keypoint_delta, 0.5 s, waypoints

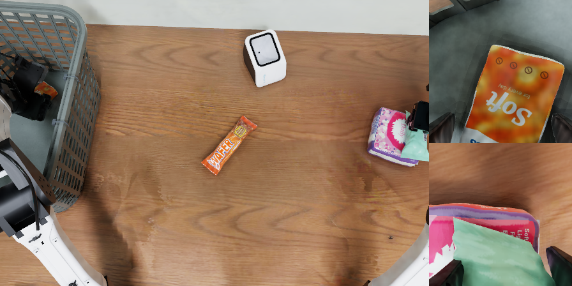R 527 826 369, 8 95 29, 97 0 -25, 55. L -458 839 440, -3 86 50, 93 20 -30, 70. Camera 888, 1 93 36, 100 -1 0

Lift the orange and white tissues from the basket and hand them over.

R501501500480499503517499494 L499501499485498503508501495
